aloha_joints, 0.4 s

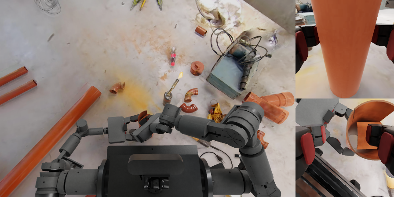R joints 42 116 131 83 -32 27 27, 311 76 350, 26 26 -93, 66 -75 -3, 106. L joints -90 -76 115 -67 -106 62 114, 346 22 179, 12 -97 -19, -99 -12 -1, 100. Camera 18 15 1502, 38 1 -92, 0 -100 -1
[-1.573, -1.330, 2.001, -1.174, -1.856, 1.091, 1.987, 0.95, 0.740, 2.016, 2.278, 1.454, -0.551, 0.465, 0.464, 1.00]

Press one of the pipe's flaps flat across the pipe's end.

[-1.566, -1.321, 2.013, -1.199, -1.845, 1.075, 1.972, 0.62, 0.747, 1.979, 2.283, 1.460, -0.557, 0.488, 0.451, 1.00]
